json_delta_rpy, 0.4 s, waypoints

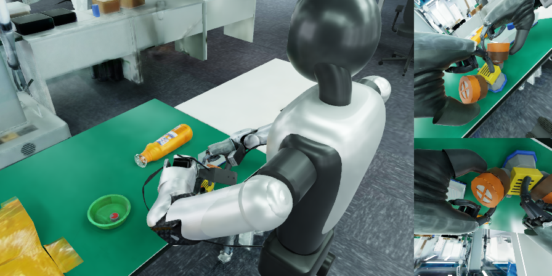R 392 -60 80, -7 58 -81, 70 61 37, 57, tips 45 110 113, 39 158 138, 23 110 67, 1 114 69, -21 114 67. L 342 33 85, -24 0 -97, -67 73 17, 69, tips 68 -90 134, 74 -150 141, 47 -101 73, 25 -111 71, 5 -114 70. Camera -179 653 886, 53 -62 -58, -76 -65 0

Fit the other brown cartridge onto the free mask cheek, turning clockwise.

{"right": {"position": {"x": -5.2, "y": 6.1, "z": -8.0}, "rotation": {"roll": -0.4, "pitch": 0.4, "yaw": -0.3}, "grip": 0.51, "thumb": {"thumb_x": 0.0, "thumb_y": -0.1, "thumb_z": 0.1}, "index": {"index_x": 0.0, "index_y": -0.1, "index_z": 0.0}}, "left": {"position": {"x": 0.2, "y": 2.8, "z": -4.0}, "rotation": {"roll": 0.5, "pitch": 0.5, "yaw": 0.0}, "grip": 0.69, "thumb": {"thumb_x": -0.1, "thumb_y": 0.3, "thumb_z": 0.1}, "index": {"index_x": 0.2, "index_y": -0.6, "index_z": 0.0}}}
